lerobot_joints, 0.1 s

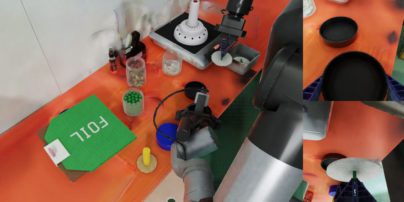R joints -16 -69 16 -100 -96 79 0, 274 -272 125, -7 43 -90, -97 -25 -4, 4. L joints -7 42 -54 -106 59 16 133, 231 -28 30, 30 -82 -49, -94 -34 0, 92. Camera 42 528 772, 38 -51 -77, -80 -59 0
{"right_j1.pos": -15.5, "right_j2.pos": -68.5, "right_j3.pos": 16.3, "right_j4.pos": -100.4, "right_j5.pos": -96.2, "right_j6.pos": 79.0, "right_j7.pos": 0.2, "right_grip.pos": 4, "left_j1.pos": -6.8, "left_j2.pos": 41.6, "left_j3.pos": -53.8, "left_j4.pos": -106.5, "left_j5.pos": 58.6, "left_j6.pos": 16.1, "left_j7.pos": 133.2, "left_grip.pos": 89}

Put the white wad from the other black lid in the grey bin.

{"right_j1.pos": -10.2, "right_j2.pos": -70.2, "right_j3.pos": 11.8, "right_j4.pos": -91.3, "right_j5.pos": -101.3, "right_j6.pos": 81.5, "right_j7.pos": -10.0, "right_grip.pos": 0, "left_j1.pos": -9.1, "left_j2.pos": 41.6, "left_j3.pos": -57.1, "left_j4.pos": -102.9, "left_j5.pos": 61.8, "left_j6.pos": 12.7, "left_j7.pos": 135.3, "left_grip.pos": 74}
